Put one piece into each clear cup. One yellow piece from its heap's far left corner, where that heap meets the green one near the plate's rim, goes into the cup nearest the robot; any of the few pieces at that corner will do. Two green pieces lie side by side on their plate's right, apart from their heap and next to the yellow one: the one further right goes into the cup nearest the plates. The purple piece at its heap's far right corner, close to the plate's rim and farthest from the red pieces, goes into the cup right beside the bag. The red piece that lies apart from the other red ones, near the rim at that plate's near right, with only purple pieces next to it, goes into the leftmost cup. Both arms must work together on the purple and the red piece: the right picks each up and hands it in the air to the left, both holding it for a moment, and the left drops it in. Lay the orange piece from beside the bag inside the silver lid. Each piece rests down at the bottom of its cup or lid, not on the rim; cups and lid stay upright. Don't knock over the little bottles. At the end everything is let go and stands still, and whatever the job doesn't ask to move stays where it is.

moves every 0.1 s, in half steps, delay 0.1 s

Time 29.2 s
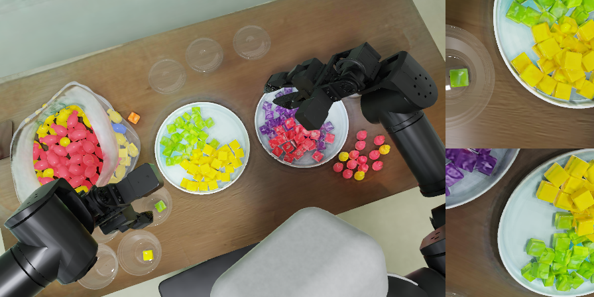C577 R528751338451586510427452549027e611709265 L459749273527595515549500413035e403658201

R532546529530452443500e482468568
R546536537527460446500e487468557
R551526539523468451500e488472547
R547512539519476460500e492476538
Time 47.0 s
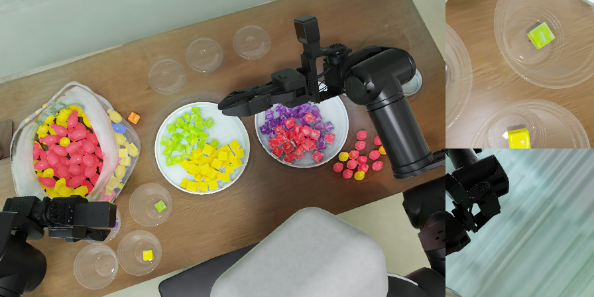C577 R500712317407492465471576558027e598711271 L436761264531595499499500400025e406672182

L484470502
L484470502
L484470502
L486468503
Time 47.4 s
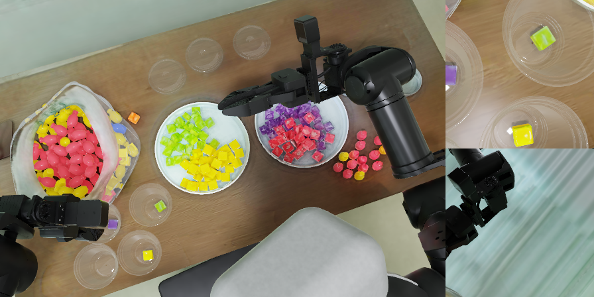C577 R500712317407492465471576558027e598711271 L434756264531595499499500400025e406670181

L490478503
L491476501500500500510
L494472500500502500510
L492468503502500501508
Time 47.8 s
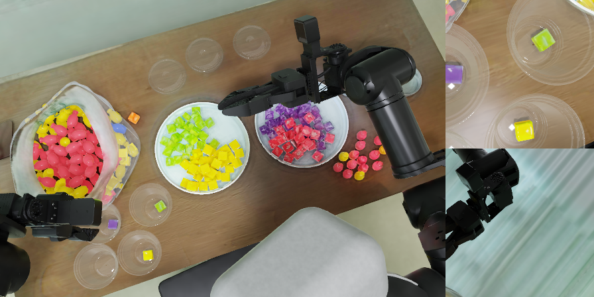C577 R500712317407492465471576558027e598711271 L432751264531595499499499400030e405668181

L493468502
L491468501
L493476502
L496488500
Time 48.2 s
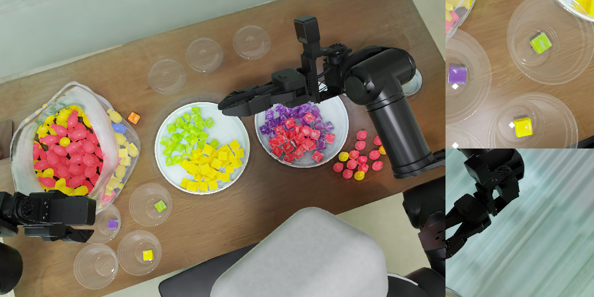C577 R500712317407492465471576558027e598711271 L432746264531595500499500400035e404665180

L496494500
L497496501
L497496501
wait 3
R511516500502502494500e510500495
R538558502509508478500e539498483
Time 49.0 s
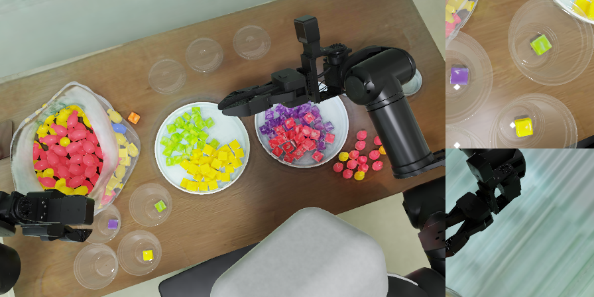C577 R500713317407492465472576558027e600711271 L431745264531595500499500400035e404665180

R578610502518514453500e576492465
R621646497528516433500e604478452
R659658492534514421500e620462443
R687648486541508415500e627442443
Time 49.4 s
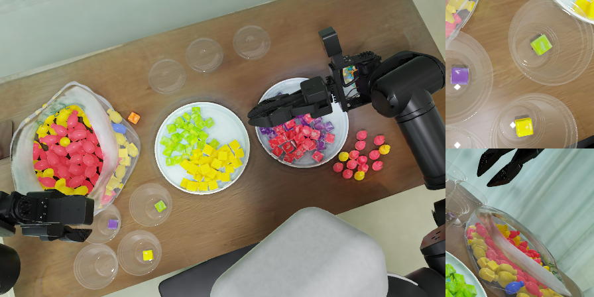C577 R519737318408533477507570571027e615707264 L431744264531595500499500400035e404665180

R696618485546500413500e620424450
R684578485547492417500e606412463
R655540487546484430500e586410477
R616512489539478444500e564416488
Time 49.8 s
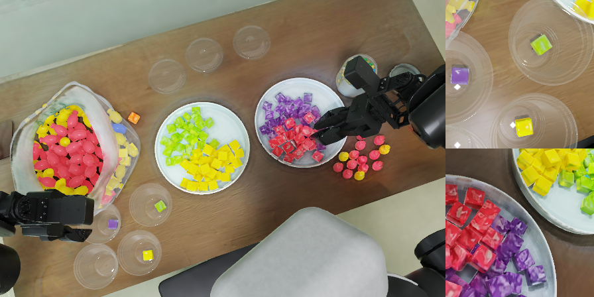C577 R558758318445584499538526589027e637693256 L431744264531595500499500400035e404665180

R575498488528480459500e543434499
R537496493517486477500e523460500
R512500492505494491500e509484499
R501502496
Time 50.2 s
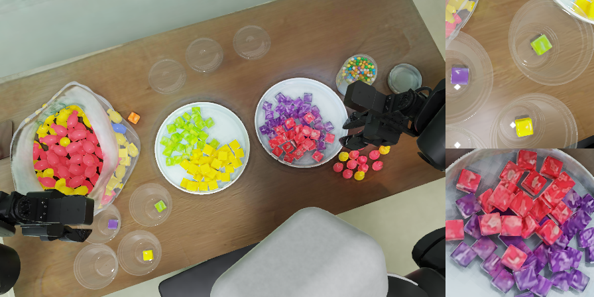C577 R572758317467594510531500595027e646681256 L431744264531595500499500400035e404665180

hold
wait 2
R498512499
R496524500
R495530502500498500500
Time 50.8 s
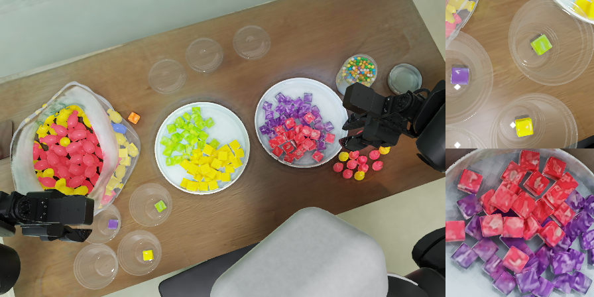C577 R571760317468594510531500595027e646681256 L431744264531595500499500400035e404665180

R495530502
R495528502
R494528504
R492526503500498500500
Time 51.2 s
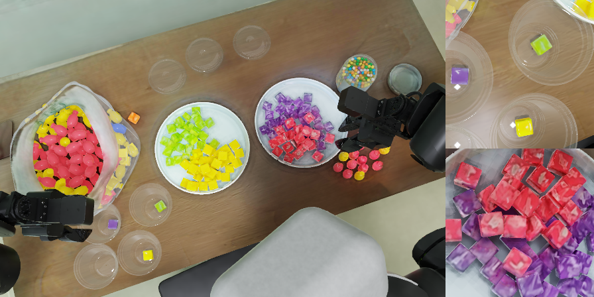C577 R571766318468594510530500595027e644682257 L431744264531595500499500400035e404665180

R493528502
R490528503
R490528503
R490520503
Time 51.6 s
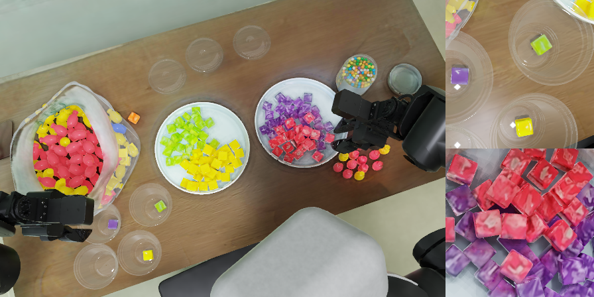C577 R569771318468594510529500596027e643684258 L431744264531595500499500400035e404665180

R494512500
R496508500
R497504501502500501488
R497502501500500500488
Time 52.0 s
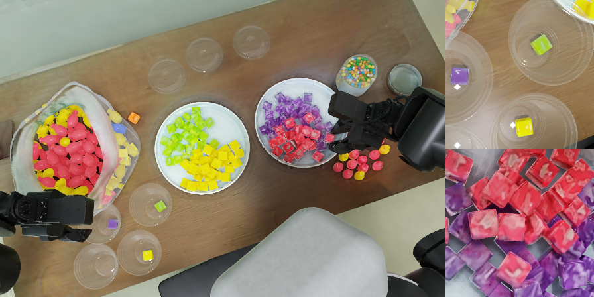C577 R568774318468594510529500596025e642686258 L431744264531595500499500400035e404665180

R498500499499500502491
R500500500499500502495
R501502498500500500495
R501500498500500500495
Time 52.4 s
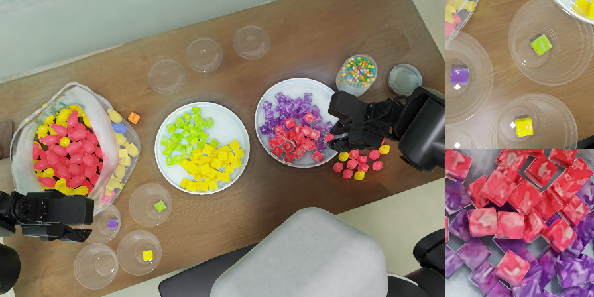C577 R568774319467594510529500596019e642686258 L431744264531595500499500400035e404665180

R501488498500500500505
R505476498
R504482500
R504482501
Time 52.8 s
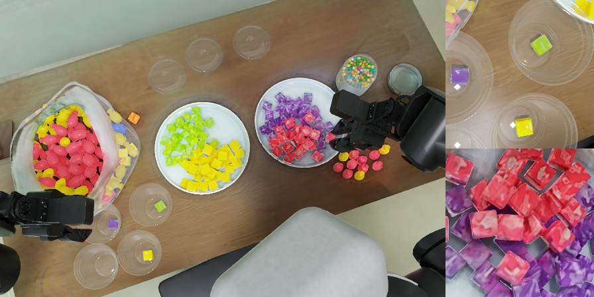C577 R568771318467594510529500596019e643685258 L431744264531595500499500400035e404665180

R501476498
R501468503
R502468501
R502476501
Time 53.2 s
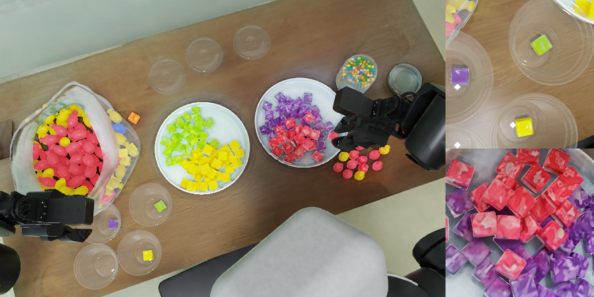C577 R569766318467594510529500596019e644683258 L431744264531595500499500400035e404665180

R500478500
R503474499
R502470501
R502470501
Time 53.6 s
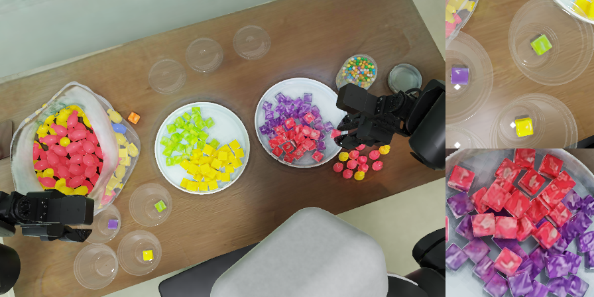C577 R569761318467594510529500596019e644682258 L431744264531595500499500400035e404665180

R500476500
R499488502
hold
hold
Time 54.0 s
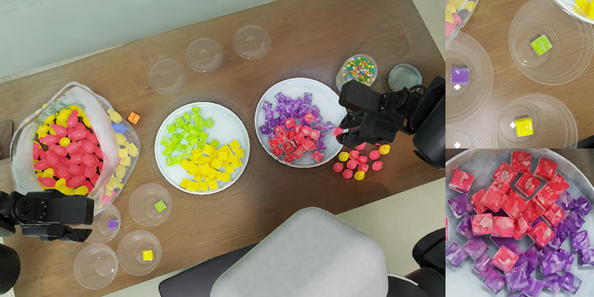C577 R569758318467594510529500596019e645681258 L431744264531595500499500400035e404665180

hold
R492500499499502504500e498506499
R470502495490508515500e488524491
R437500491482516531500e474550484
R401492490474520546500e457572477
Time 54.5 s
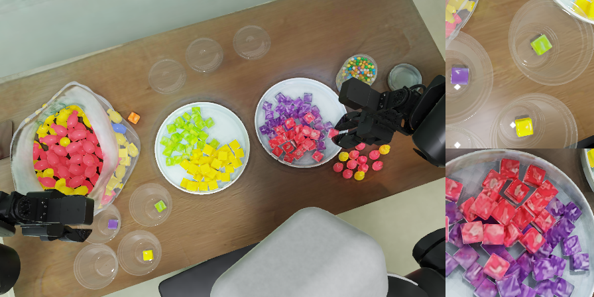C577 R565758316460592506532508594019e643685257 L431744264531595500499500400035e404665180

R368474492468522561500e438588476
R341448497466520573500e420594480
R328418503466518579500e403592484
R327390509467514581500e391584493
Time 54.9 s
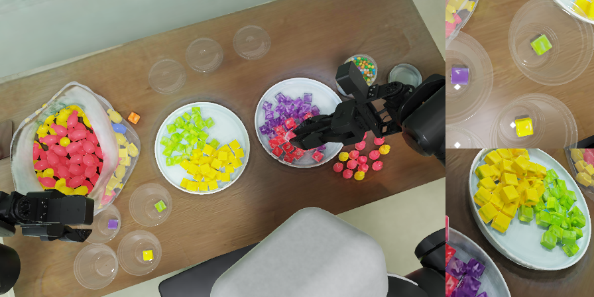C577 R536750313424564494532546583019e629701253 L431744264531595500499500400035e404665180

R339368513469508582500e384570501
R361360515473504577500e386556506
R392368514477502566500e399540506
R425394512483500551500e421526506
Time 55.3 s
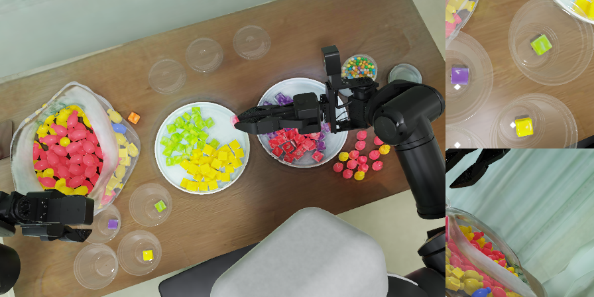C577 R505724315401511490501573568019e608715252 L431744264531595500499500400035e404665180

R458434510490500531500e451514505
R483474504496500511500e480504501
R497494503
hold
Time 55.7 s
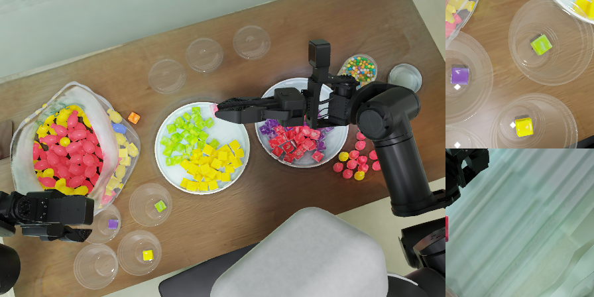C577 R497712316401491489486576563019e598718253 L431744264531595500499500400035e404665180

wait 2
L518502515506504496500e502510505
L564504557520510482500e507534520
L628500602537514465500e518568537
L677478632550514448500e532594544
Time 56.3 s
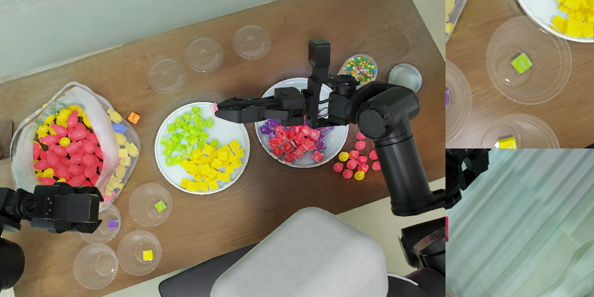C577 R497712316401491489487576563019e598718253 L440744272539592508495511401035e406670182

L703444642560508433500e549612545
L692408636563498426500e566618536
L658382614557490423500e577612527
L609374589549486429500e578596519
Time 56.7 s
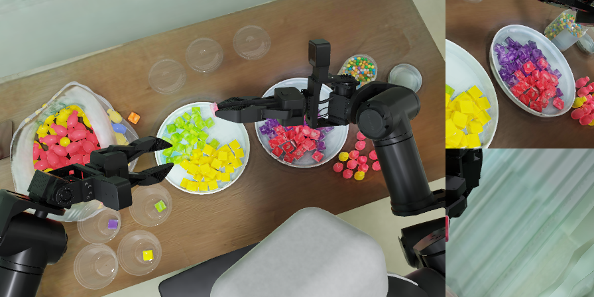C577 R497712316401491489487576563019e598718253 L478729301575553540508553415035e416690190

L562396562537484441500e569572509
L525436535521486463500e546544503
L508478514506494485500e520518499
L501494503
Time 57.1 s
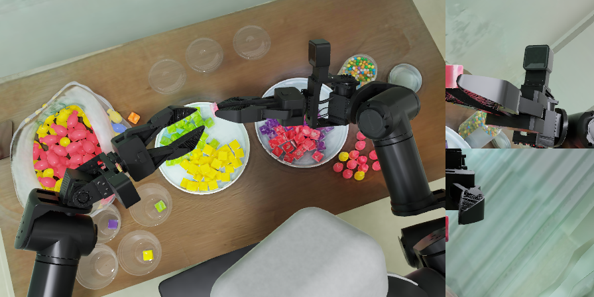C577 R497712316401491489487576563019e598718253 L490711312582514555535563431035e427703192

hold
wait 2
L510502506
L518506509
L522508510
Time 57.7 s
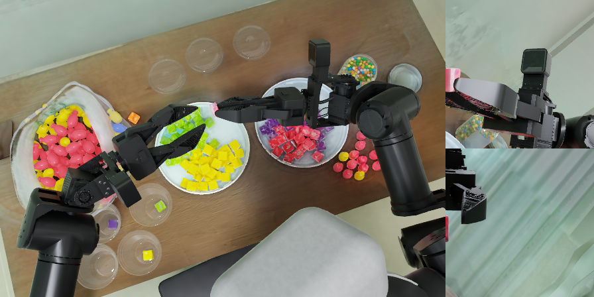C577 R497712316401491489487576563019e599718253 L491711313582513555536563431035e428704193

L519506512
Re520494503 L517502511
Re524492505 L515502510
R501508496 L514502509
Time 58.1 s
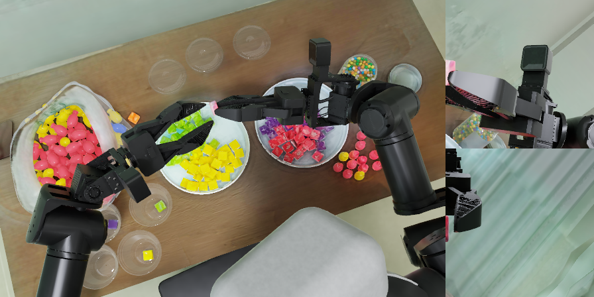C577 R497711317401491490486576563019e600717254 L495712315582513555536563431035e430705195

R499502497 L512502509
L512502509
L509502505
L507502505
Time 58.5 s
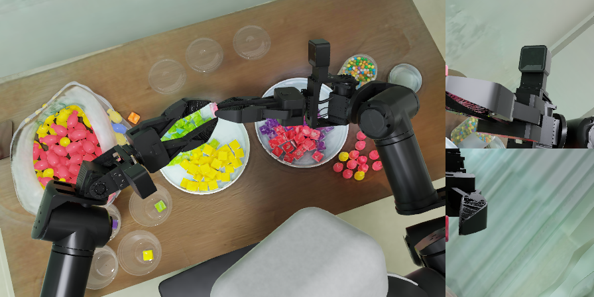C577 R497712316401491489486576563019e601717254 L497712316583513555536563431035e431706196

Re520494503 L507502505
Re518494503 L505502504500500500479
R501504498 L504502501500500500479
L502502501500500500484
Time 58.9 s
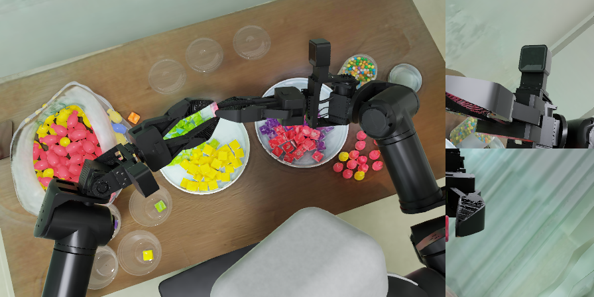C577 R497712316401491490487576563019e603716255 L498713317583513555536563431025e431706197

L502500501500500500494
L502500501500500500495
L500500500500500500495
L500500500500500500495
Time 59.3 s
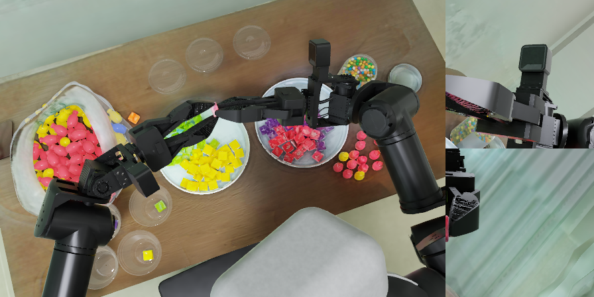C577 R497712316401491490487576563019e603716255 L498713317583513555536563431019e431706197

L500500500500500500505
hold
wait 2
R501500498500500500514
R501500498500500500512
